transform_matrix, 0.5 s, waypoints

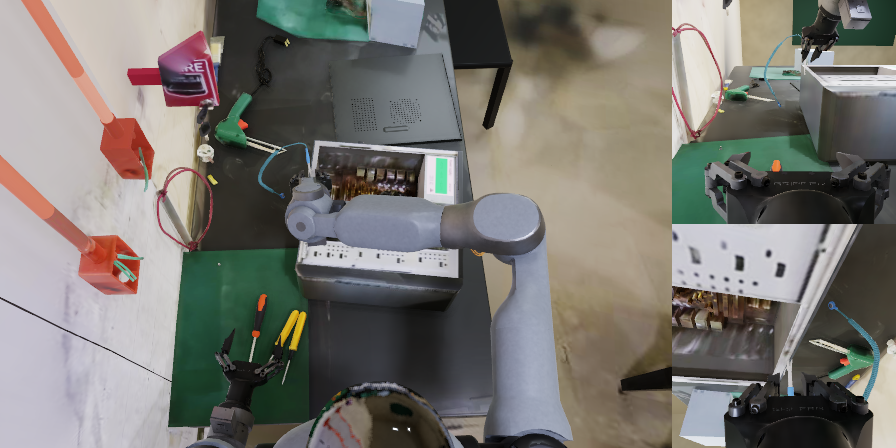R 661 83 186, 74 5 -67, -7 100 0, 25. L 299 206 116, 94 -18 -27, -19 -98 1, 102. Camera 9 33 1236, 44 -1 -90, -4 -100 -1
right matrix: -0.666 -0.073 0.743 0.661 -0.050 0.997 0.054 0.083 -0.745 -0.002 -0.668 0.186; gripper: 0.025
left matrix: 0.269 -0.186 0.945 0.299 -0.041 -0.982 -0.182 0.206 0.962 0.010 -0.272 0.116; gripper: 0.102

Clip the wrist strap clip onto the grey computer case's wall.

right matrix: -0.663 -0.076 0.744 0.603 -0.049 0.997 0.058 0.079 -0.747 0.002 -0.665 0.239; gripper: 0.026
